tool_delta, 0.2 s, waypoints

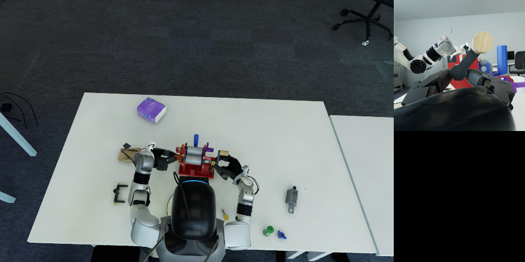R 105 920 460, -94 -34 4, 2 7 100, 19, tips -14 71 128, -14 99 126, -50 43 60. L -64 916 480, 99 1 -13, 9 68 73, 21, tips 6 67 124, 8 96 129, 45 40 55. Camera 1053, 2 83 56, 100 -3 0

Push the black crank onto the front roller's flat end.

R497501503500499500481i500500500m500500500 L500500500500500500479t500500500i500500500
